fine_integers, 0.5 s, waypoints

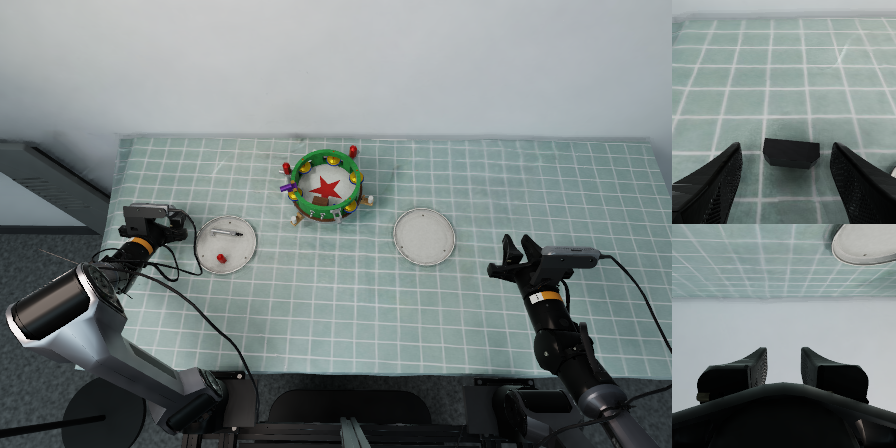R 293 -295 171, 92 0 -39, 0 100 0, 29. L 388 458 42, 81 -3 -59, -4 -100 -1, 63. Camera 36 50 851, 39 1 -92, 2 -100 0
29277,-29521,17077,-18,19702,47,2945,38762,45804,4163,27882,-591,14201,6290

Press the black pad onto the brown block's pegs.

29264,-29530,17074,-38,19704,39,3000,39109,45594,3559,26880,-1714,14992,6418
